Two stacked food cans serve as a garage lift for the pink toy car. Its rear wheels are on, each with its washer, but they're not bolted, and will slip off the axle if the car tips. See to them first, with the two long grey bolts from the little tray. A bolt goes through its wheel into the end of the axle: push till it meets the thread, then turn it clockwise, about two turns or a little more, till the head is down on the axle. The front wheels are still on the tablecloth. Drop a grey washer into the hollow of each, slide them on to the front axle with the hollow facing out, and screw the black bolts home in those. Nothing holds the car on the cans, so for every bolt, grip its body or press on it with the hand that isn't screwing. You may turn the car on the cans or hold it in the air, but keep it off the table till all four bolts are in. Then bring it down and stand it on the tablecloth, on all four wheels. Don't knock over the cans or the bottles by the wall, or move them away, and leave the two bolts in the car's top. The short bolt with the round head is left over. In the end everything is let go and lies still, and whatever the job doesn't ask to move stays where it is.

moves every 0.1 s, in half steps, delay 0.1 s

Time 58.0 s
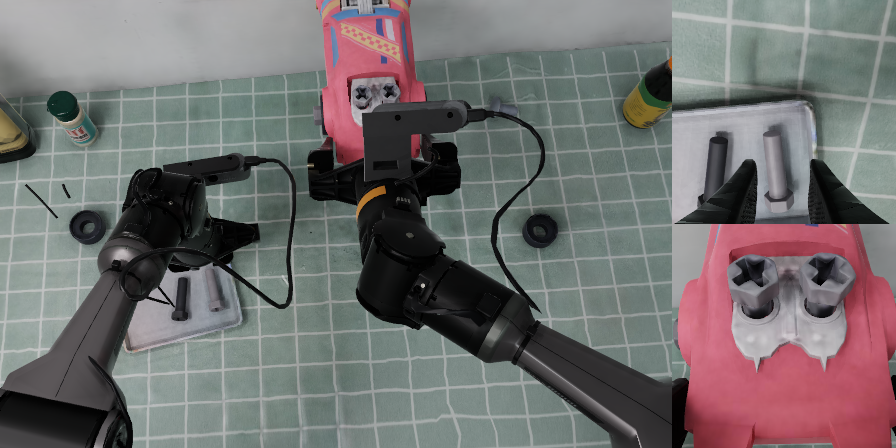C571 R512678333497565576600499505092 L462724314501600500598499518023

L491510487484486500500
L493508491490492501500
L495506493492496501500
L495506493494498501500
L495506493494498501500
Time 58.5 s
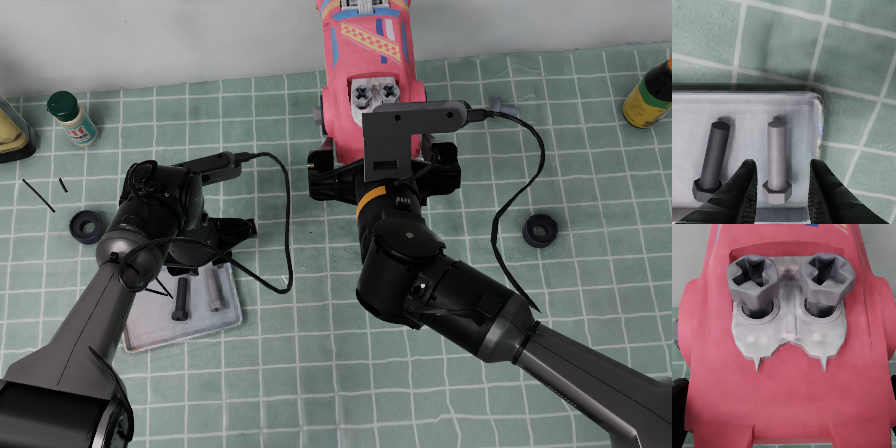C571 R512678333497565576600499505092 L461724313501600497597500524023

L493506493492500501500
L494506495494500501500
L496504498
hold
hold
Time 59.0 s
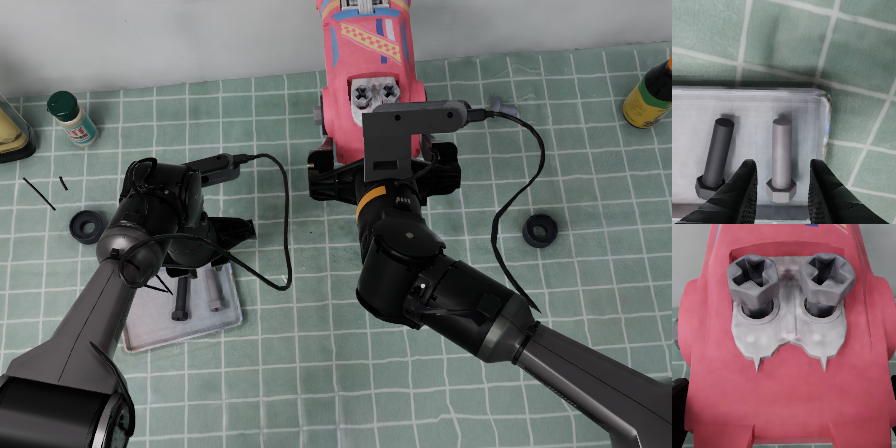C571 R512678333497565576600499505092 L461725312501600494597501525023

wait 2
R500498500500500500507 L500518498
L502534496
L503548494
L503554494
L502550496
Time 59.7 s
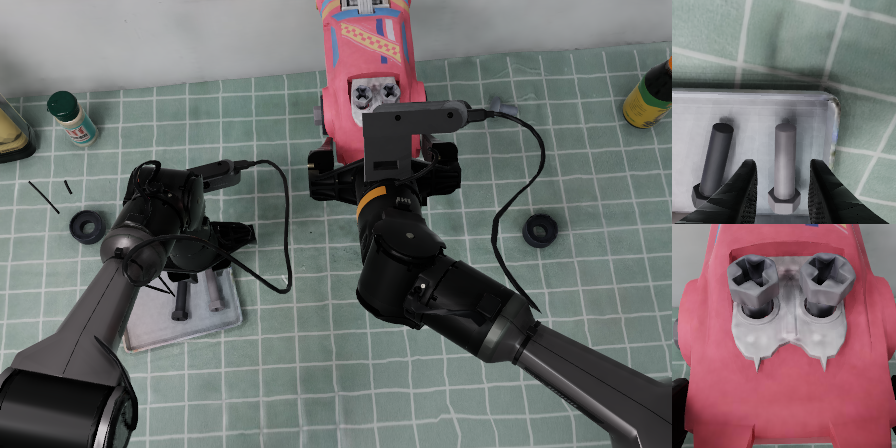C571 R512678333497565576600499505093 L460729311500600492597502525023

L504544498
L504534498
L504528498
L504518498
L504512498
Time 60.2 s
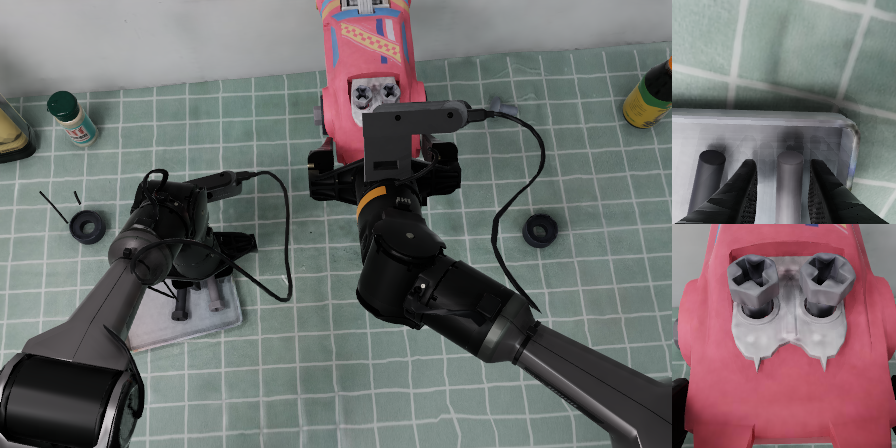C571 R512678333497565576600499505093 L460736311500600492597502526023

L504506498
L504506496
L504504496
L504502498
L504500500500500498495
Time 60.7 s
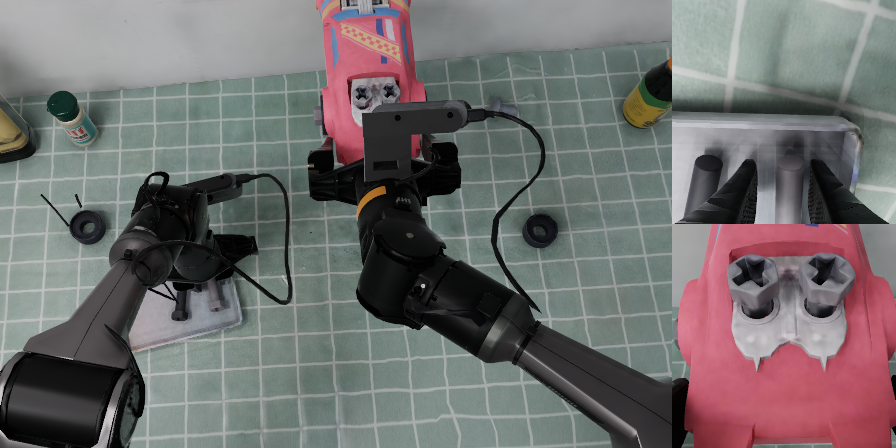C571 R512678333497565576600499505093 L460737311500600493597502526023

L504500500500500498495
L502500498500500500494
L500500498500500500494
L498500498500500500494
L496500498500500500495
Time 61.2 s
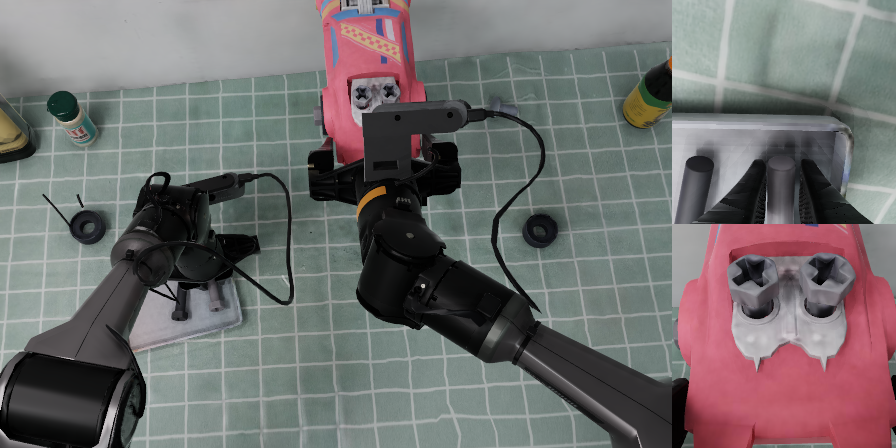C571 R512678333497565576600499505093 L461737311501600493597500525013

L496500498498500500495
L496500498498500502495
L496500498498500502495
L498500498500500500495
R500500500500502502514 L498474504500500500507
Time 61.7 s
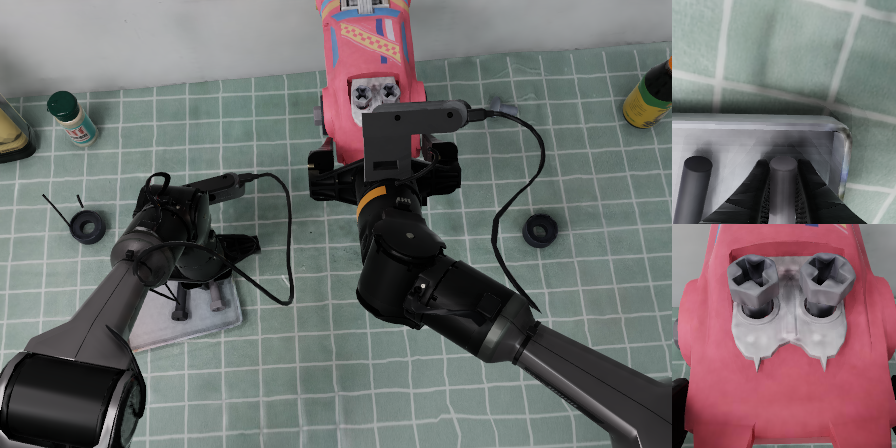C571 R512678333497565576600498505093 L461737311501600494597500525011

R500500500500500502508 L497448506
R501492488500500502505 L528428501507484485500
R502486476 L562412504515470469500
R503480466 L588422502520454454500
R504480460 L602440500521446448500
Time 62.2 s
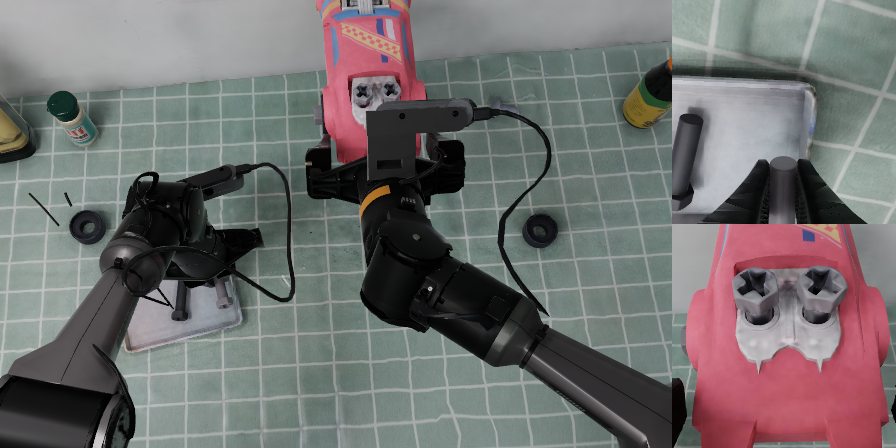C571 R512674331496564577600500505099 L467727309513599497593488536011

R513478447496502504500 L614444503521442444500
R524476436495502510500 L624436508522442442500
R554514439489504531500 L624424508521448444500
R581554449485506551500 L620418505519454446500
R562598440476498564500 L600420503514462453500
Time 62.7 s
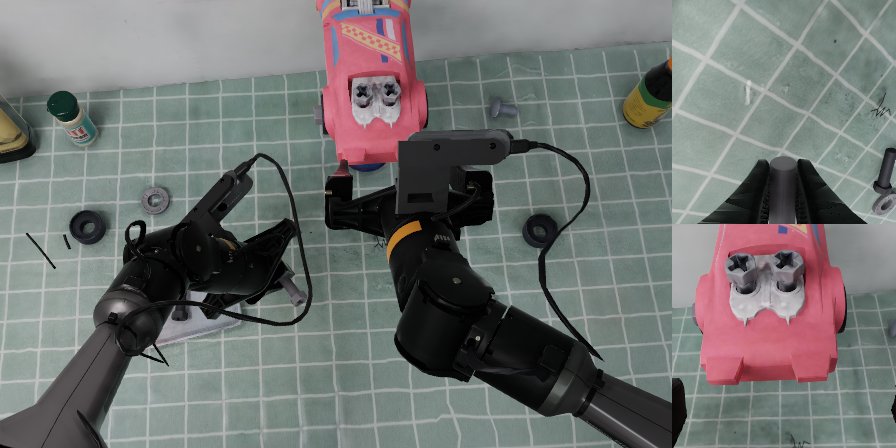C571 R519669321491565576599509505099 L488718308543589517567457560011

R527618424470488567500 L584426502512466459500
R473622405468472563500 L560440502509474469500
R437616396468462561500 L544452502506480476500
R418596394476458560500 L526466504505488484500
R411576397482458561500 L514476505505494490500
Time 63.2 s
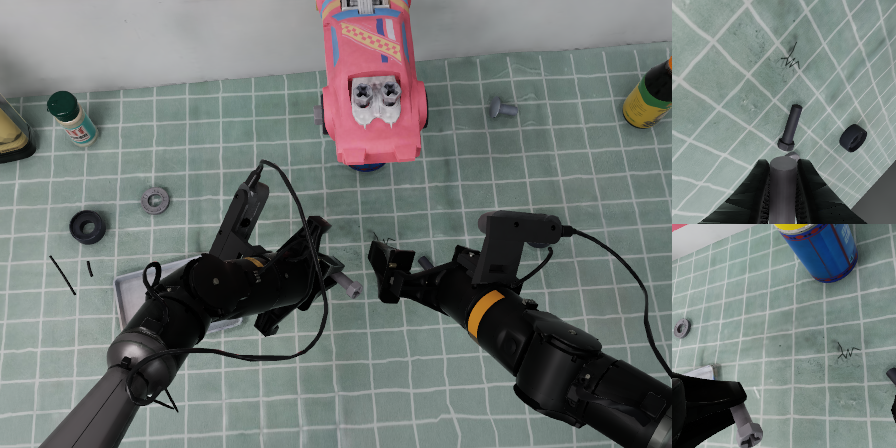C571 R519694302450566556584553511099 L502708307557576530543441569011

R425550419497468558495 L507482507505496494500
R440532438507478555495 L507482507
R472522475522498542494 L505482507
R498516502531510533494 L505482507
R520510520534518519494 L506486505
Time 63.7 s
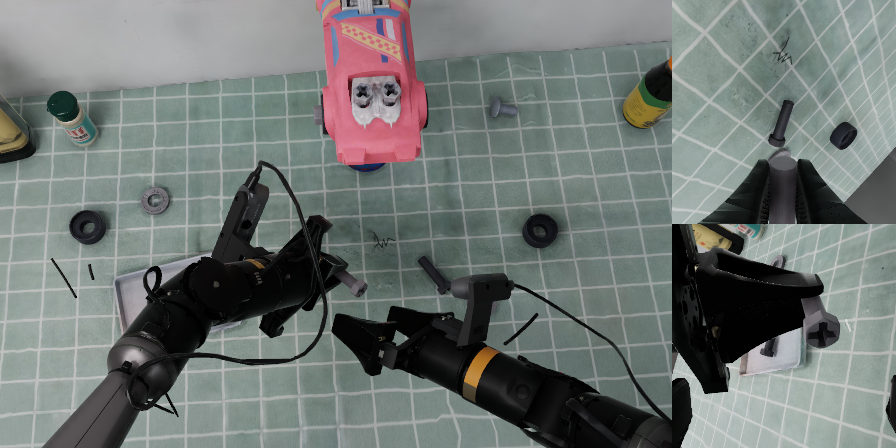C571 R509700291424545548560576524092 L502708307557576532541440569011

R534508525533522511494 L506490505
R536506523528520505494 L504492504
R535508517522516500494 L502494504
R523510510512510499494 L502494504
R516512503506506499494 L502496502
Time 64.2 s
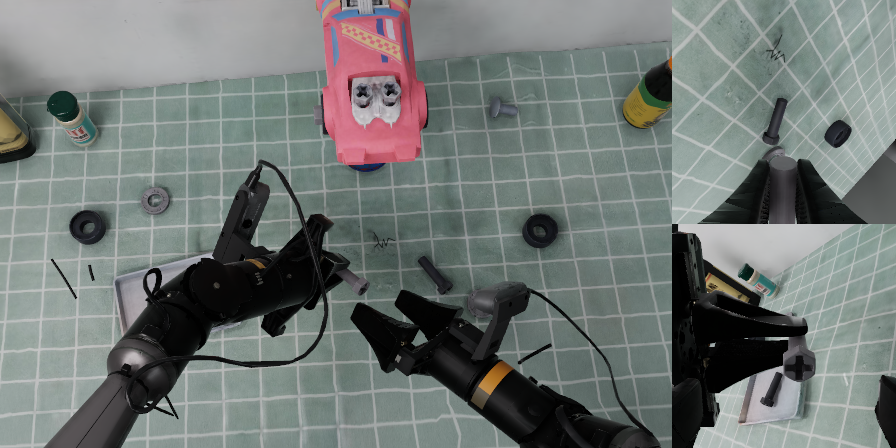C571 R513699295427528563557575533082 L503707307558575533540439568011

R510514501500504498494
R508514499500502498494
R508514499500502496494
R508514499500502496494
R506512499500502498494
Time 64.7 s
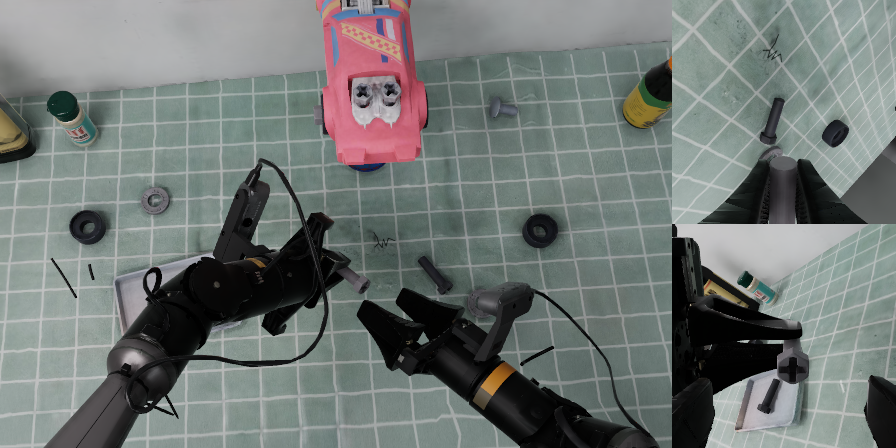C571 R514700295428527564558574534071 L503706307558575533540439568011

R504508500500502500494
R502504500500500500494
R500500500500500500494
R500500500498500500494
R500500498498500500494
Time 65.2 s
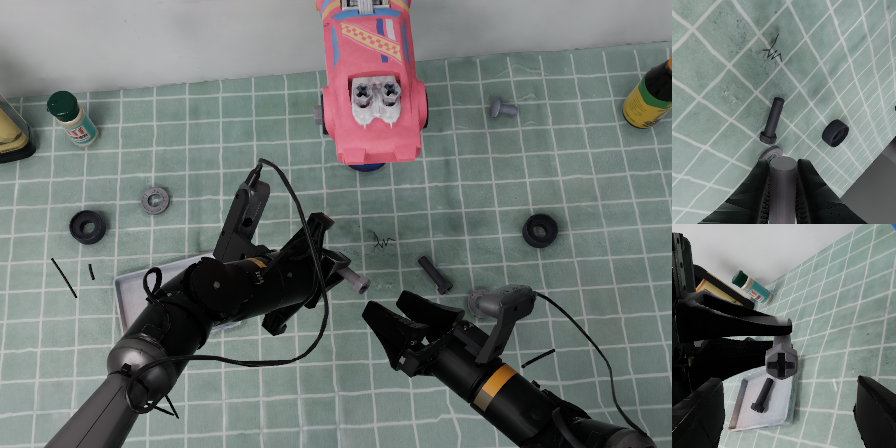C571 R515701295429527565559574533060 L503706307558574533540439568011

R500500500498500500494
R500500500498500500494
R500500500498500500494
R498500498500500500494
R498498500500500500494
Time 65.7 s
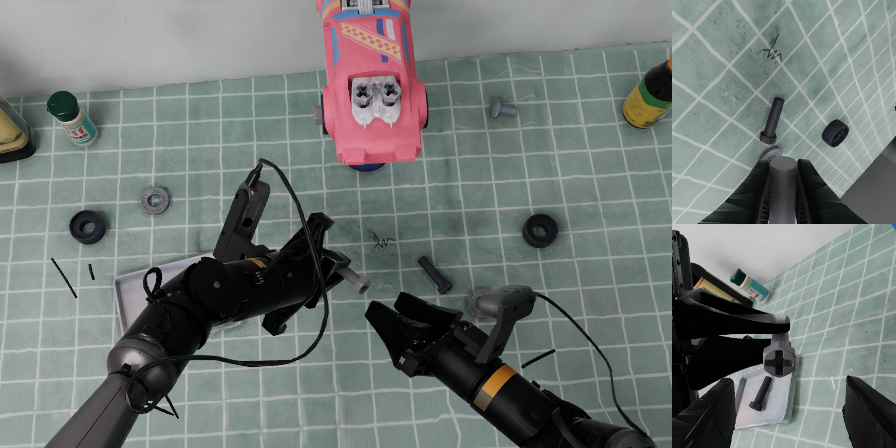C571 R515702295429528565559574533049 L503706307558574533540439568011

R500496500500500502494
R500496500500500500494
R500496500500500502494
R500498500500500500494
R500500502502500500494
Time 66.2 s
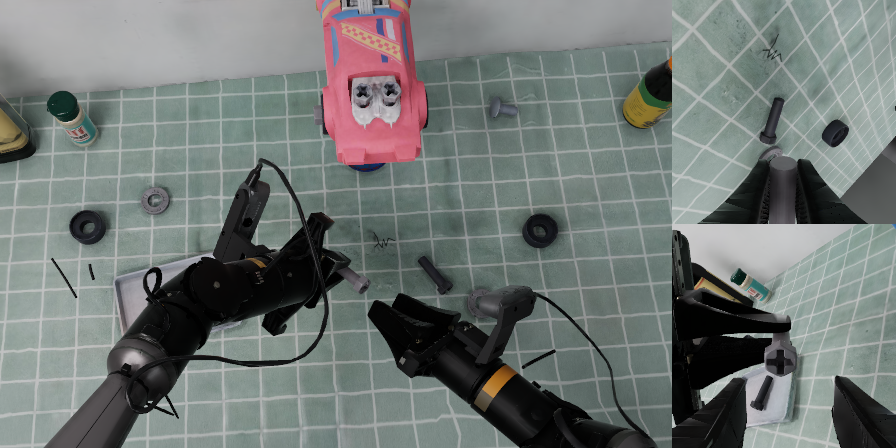C571 R515701295429528565559574532038 L503706307558574533540439568011

R498500500502500500494
R500498500502500500495
R500498502
hold
hold
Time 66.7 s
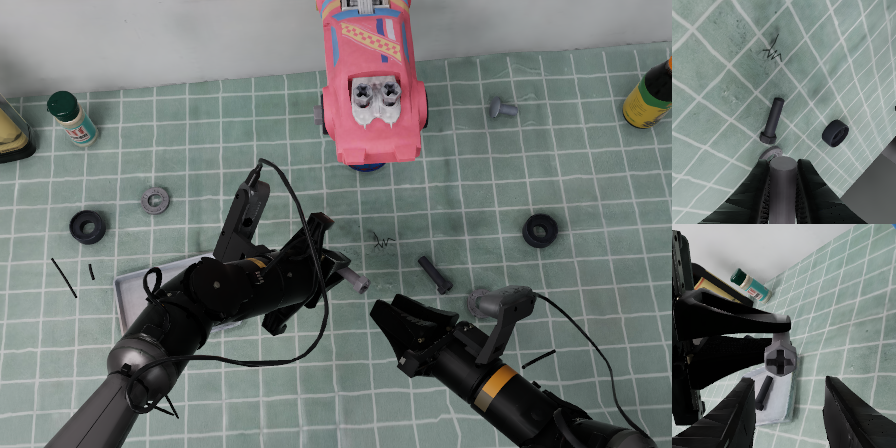C571 R515701295429528565559574533032 L503706307558574533540439568011

R489500511
R482500520502502500500
R478498522
R480498522
R484500521
R486502519
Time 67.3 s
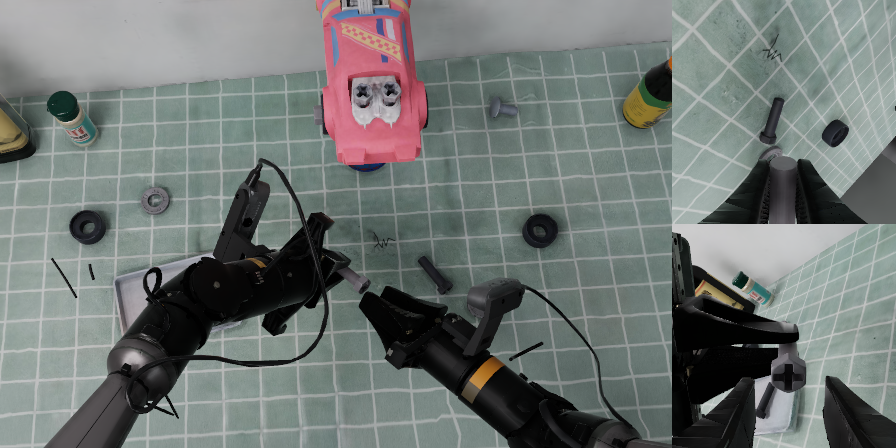C571 R512701298429527565559574533032 L503706307558574533540439568011

R484502517
R489500511
R489502511
R487504513
R489502511
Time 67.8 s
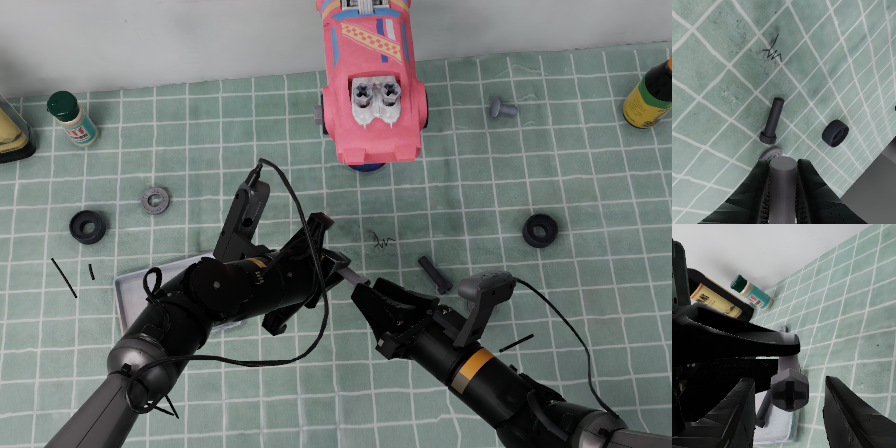C571 R509702300430527566559574533032 L503706307558574533540439568011

R493500507
R496500504
R498502504
R498502504
hold
hold
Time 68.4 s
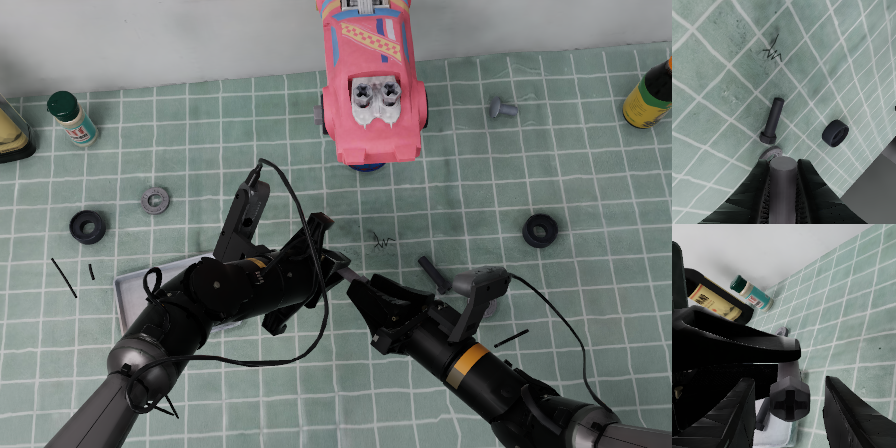C571 R509702301430527566559574533032 L503706307558574533540439568011

R498500500500500500476
R500502500500502500477
R500502500500502500488
R500500498500500500491
R500500500500500500491
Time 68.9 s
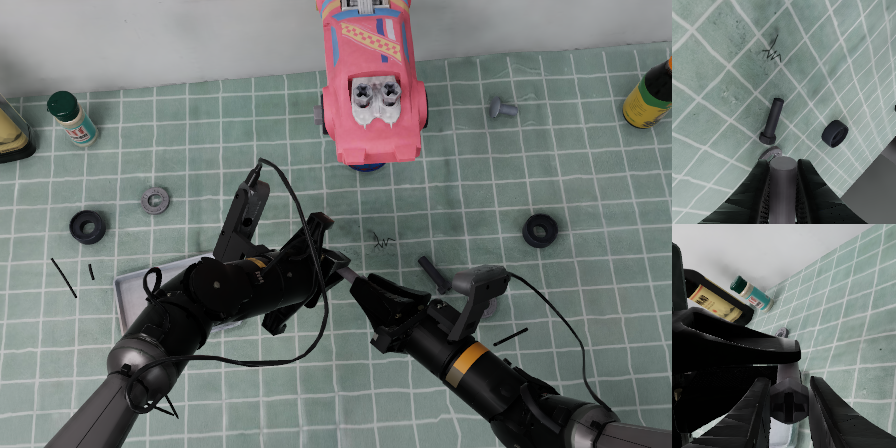C571 R509702301430527566559574533018 L503706307558574533540439568011

R500500500500500500491
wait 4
L500500500500500500519
L500500500500500500519
L500500500500500500511
hold
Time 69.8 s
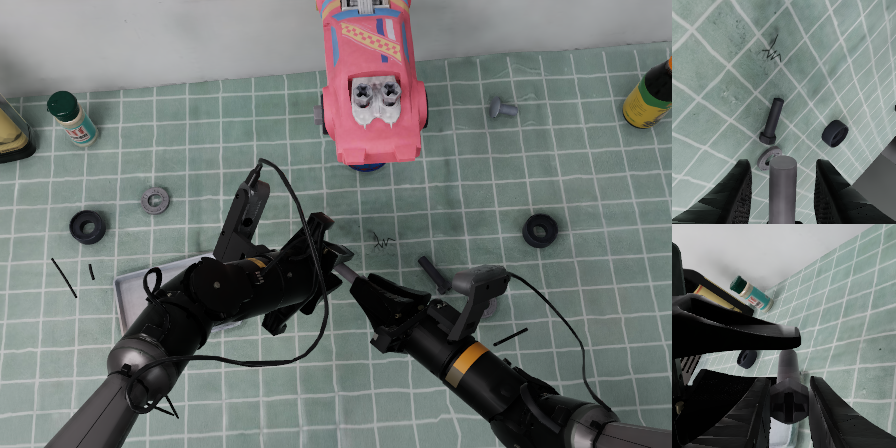C571 R509702301430527566559574533018 L503706307558574533540439568029

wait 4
L485482493
L469462485
L464444477509512515500
L462438472515524532500
L473442487526530547500
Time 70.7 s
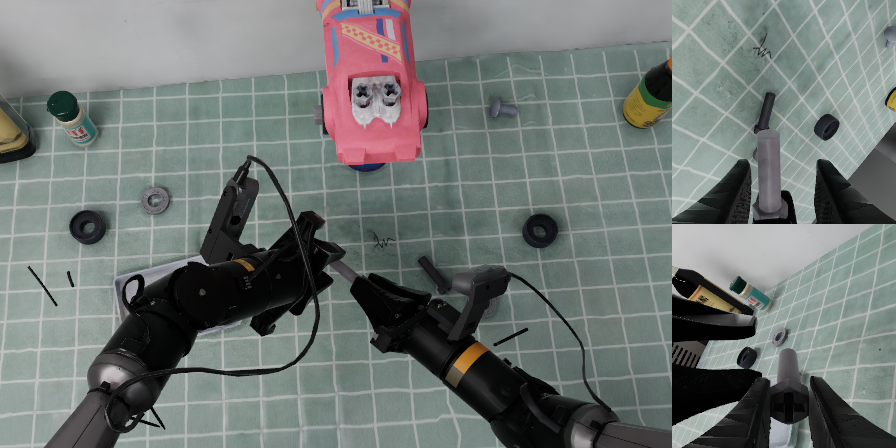C571 R509702302430527566559574533018 L500699306557575535543437564029

L484448502533532553500
L500452518539532558500
L505452529541532558500
L515450538541530560500
L518456544538526564500
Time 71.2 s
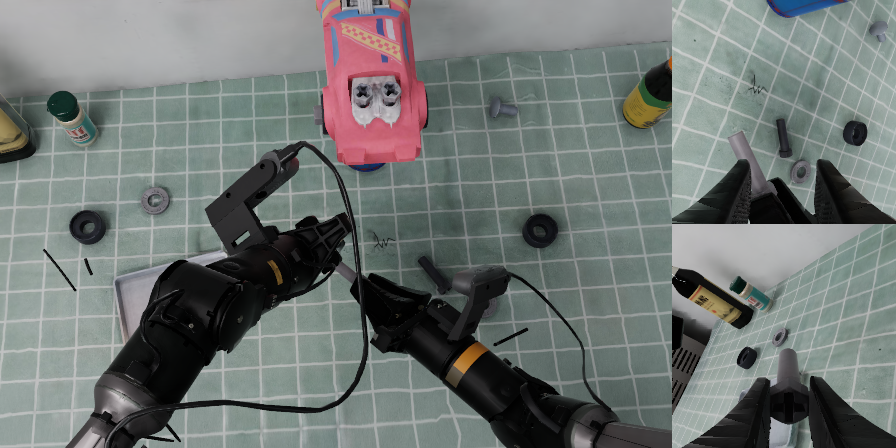C571 R509702302430527566559574533018 L499686308537581545577446534029

L527462551536522566540
L529462555538518568540
L533462553536512564540
L536462550535506559537
L530466541532502549524
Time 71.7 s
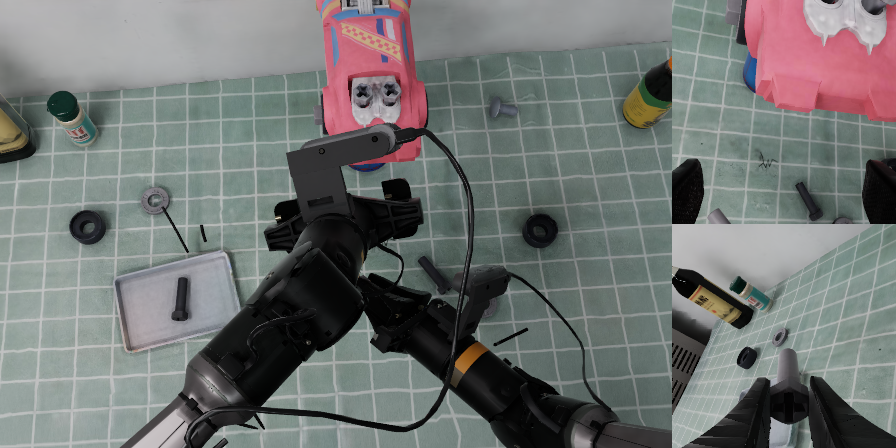C571 R509702302430527566559574533018 L508673319511575565598480507090

L527470533528498541509
L518478524521496530500
L512486519516496524500
L503496512509496515500
L497504508503496510500
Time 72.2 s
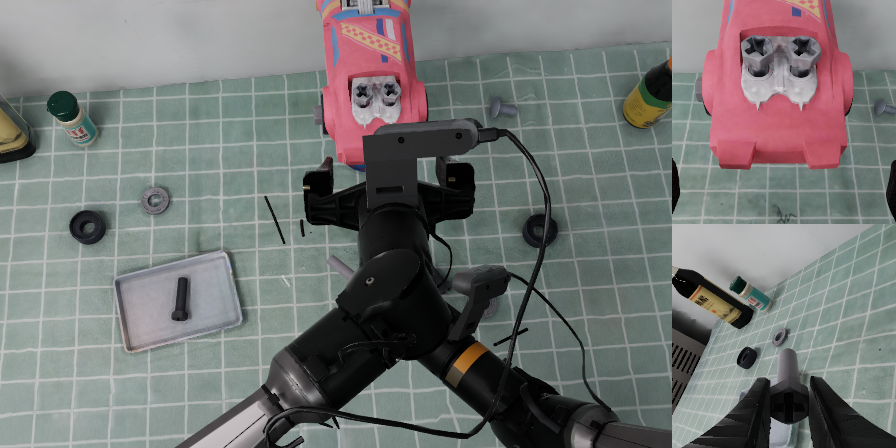C571 R509702302430527566559574533018 L514667323499565576600497504099

L495510506501496506500
L496512504499496506500
L496512504
L496512504
L498510504
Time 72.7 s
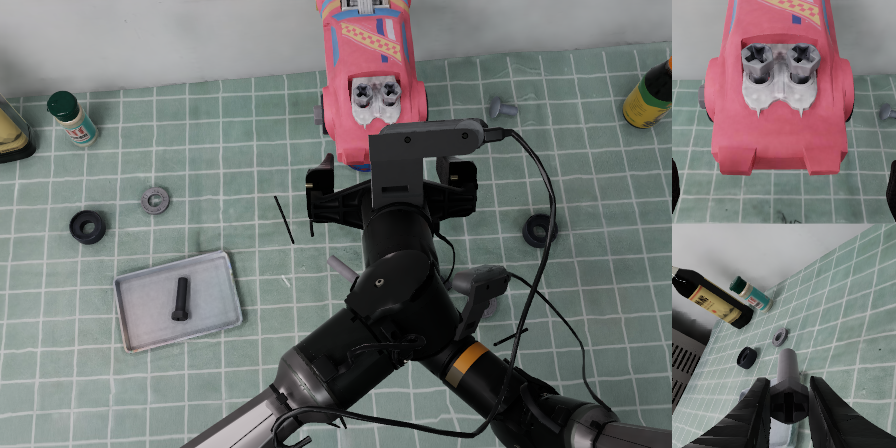C571 R509702302430527566559574533018 L513667323496564576600500505099

L498504502
hold
hold
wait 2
L499516510
L498532520500498498500
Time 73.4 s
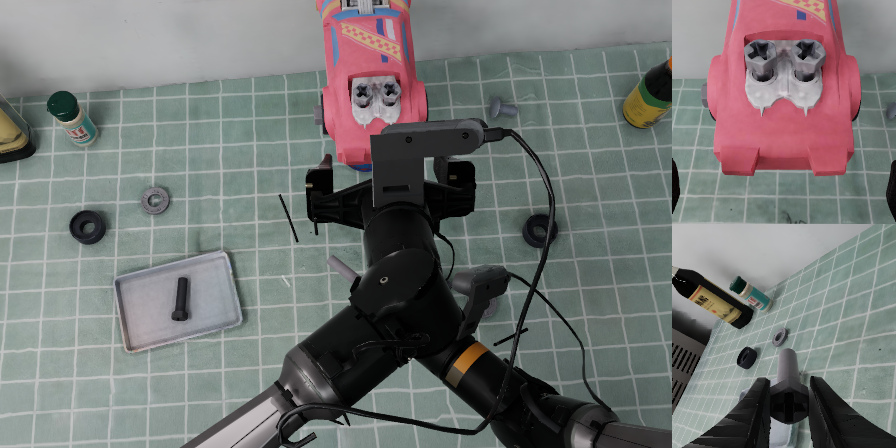C571 R509702302430527566559574533018 L513668324495564576600501506099

L497542530
L499542534
L497536534
L496524524
L496520522
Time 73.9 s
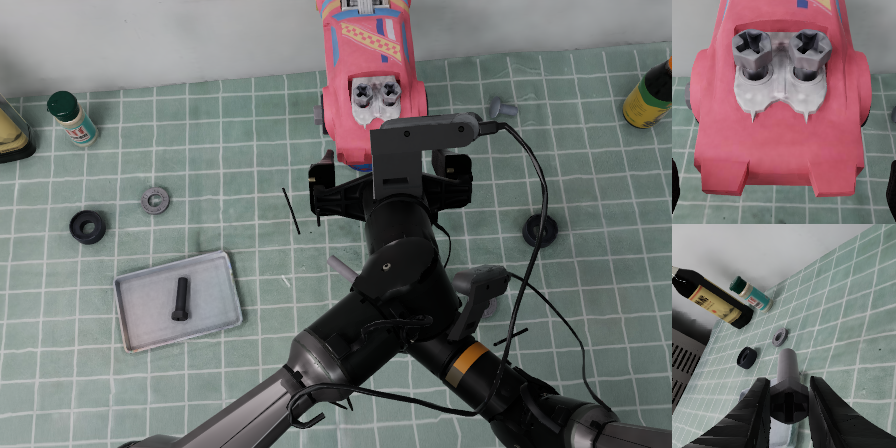C571 R509702302430527566559574533018 L513674328494564576600501507099

L496518520
L496518520
L496518520
L497514516
L497512516
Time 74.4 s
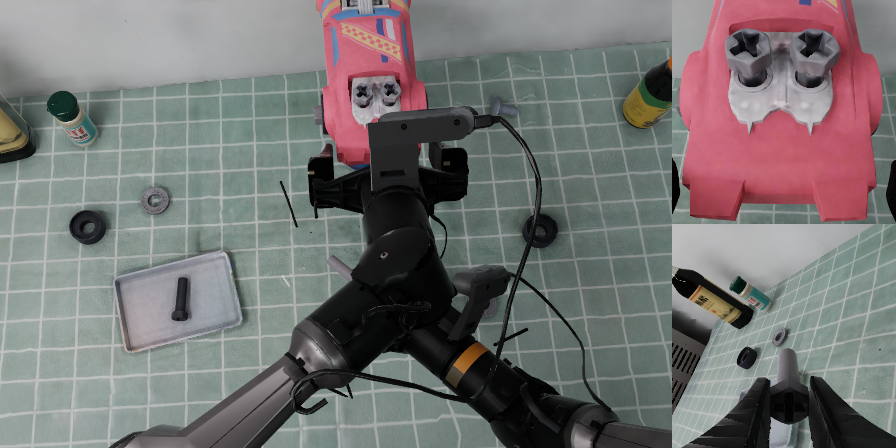C571 R509702302430527566559574533018 L513677331494564576600501507099

L498514518
L499512516
L499508514
L497502510
L497498508
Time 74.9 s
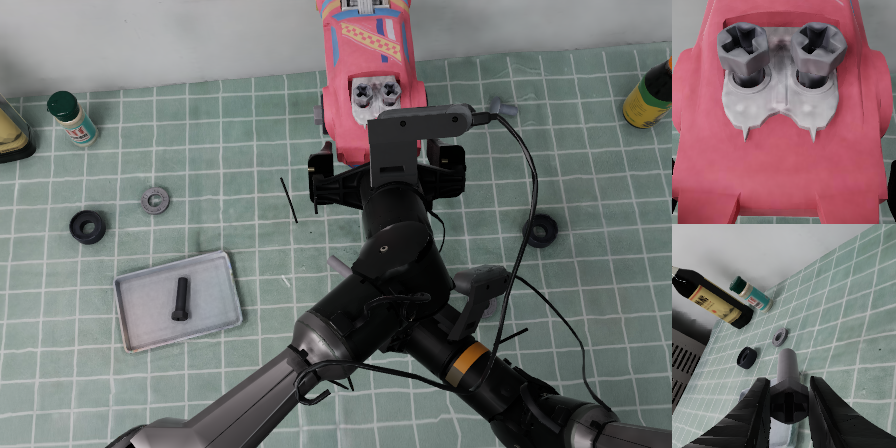C571 R509702302430527566559574533018 L513679332494565576600501507099

L499498508
L499498508
L499500506
L500500504500500500495
L500500500500500500495
